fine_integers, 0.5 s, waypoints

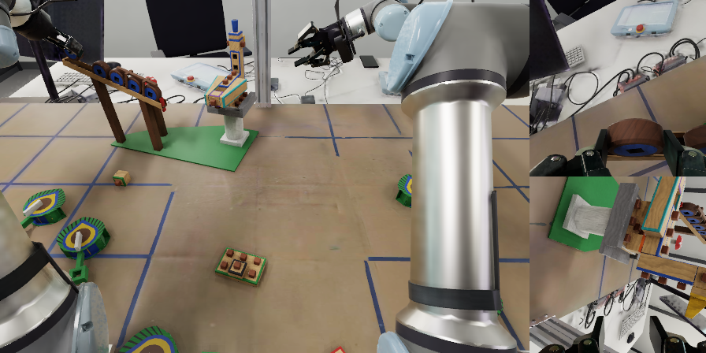R 860 -107 250, 9 87 -49, -17 50 85, 43. L 755 507 312, 72 0 -69, -29 -91 -30, 51. Camera -67 -31 587, 74 2 -67, 2 -100 -1
85979,-10671,24975,-1525,25678,14908,4339,75452,50742,31244,-26763,5941,-11493,5094

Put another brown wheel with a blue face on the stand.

85968,-10657,24972,-1523,25670,14905,4397,76034,50392,31117,-26848,5682,-11886,1090
